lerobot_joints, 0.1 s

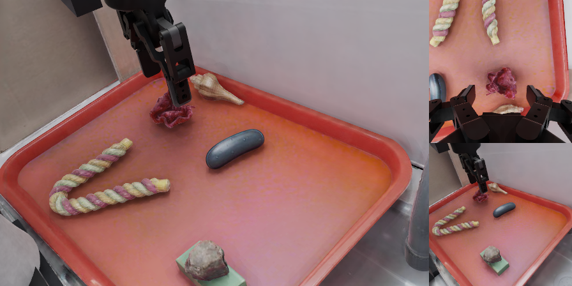R joints -4 -3 22 -173 24 169 137, 287 69 66, -2 6 -100, 14 99 5, 72. Camera 72 -393 362, 38 68 -62, 76 -61 -21
{"j1.pos": -4.2, "j2.pos": -3.2, "j3.pos": 21.9, "j4.pos": -173.0, "j5.pos": 24.2, "j6.pos": 169.0, "j7.pos": 137.0, "grip.pos": 84}

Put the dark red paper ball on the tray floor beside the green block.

{"j1.pos": -3.8, "j2.pos": 4.6, "j3.pos": 21.7, "j4.pos": -171.9, "j5.pos": 23.6, "j6.pos": 175.3, "j7.pos": 137.5, "grip.pos": 84}
